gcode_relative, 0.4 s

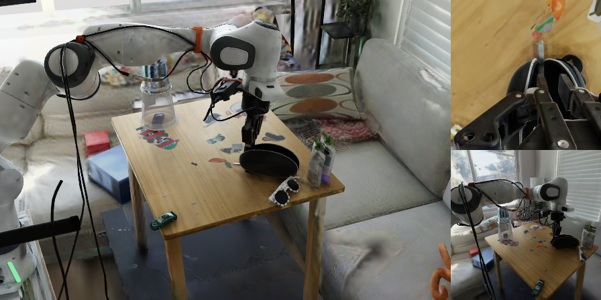R 674 -128 58, -17 -9 -98, 70 69 -18, 19. Camera 71 -1202 875, 37 75 -56, 90 -44 0

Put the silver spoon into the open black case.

G91 G1 X-0.1 Y-0.1 Z0.0 A0.0 B0.0 C0.0 S19.2
